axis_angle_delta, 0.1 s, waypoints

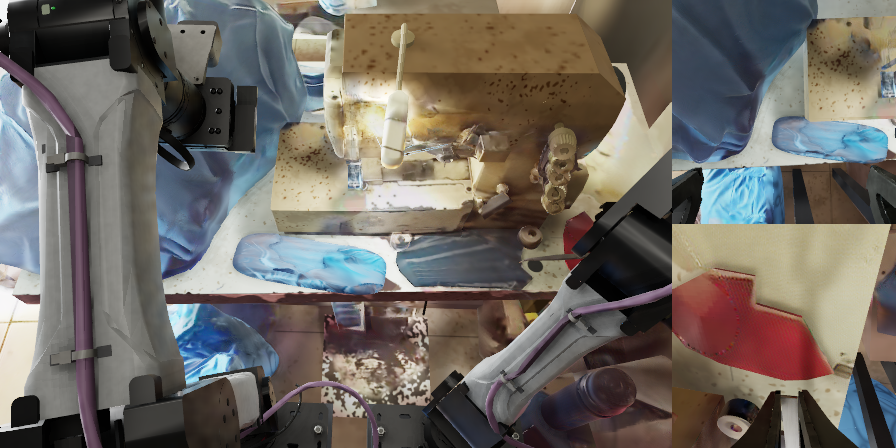R 275 -395 55, 17 8 -98, -98 -4 -17, 9. L 276 171 329, 50 1 -87, -1 -100 -2, 90. Camera -80 0 714, 52 4 -85, 3 -100 -2

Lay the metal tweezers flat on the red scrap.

right position: 1.2 -3.0 -1.2; rotation: 0.93 -0.24 -0.27 2.0; gripper: 0.0
left position: 0.0 0.0 0.0
